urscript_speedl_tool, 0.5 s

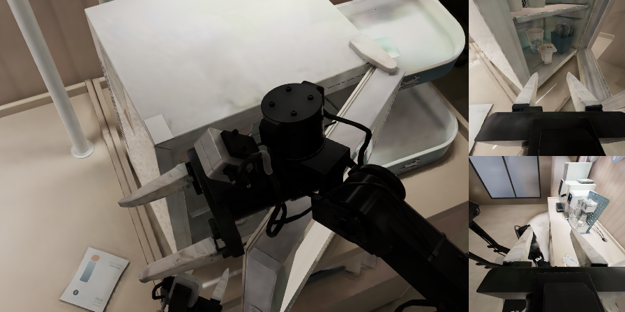R -95 445 216, -92 13 -36, -36 0 93, 73. L -44 825 332, 37 20 91, 93 1 -38, 58. Camera 956, 0 82 58, 100 -1 0

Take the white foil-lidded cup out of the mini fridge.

speedl(in_tool([0.000, 0.000, 0.000, 0.00, 0.00, 0.00]), a=5) # right
rq_move(62) # right
speedl(in_tool([-0.034, 0.004, 0.046, 0.09, 0.03, -0.03]), a=5) # left
rq_move(85) # left
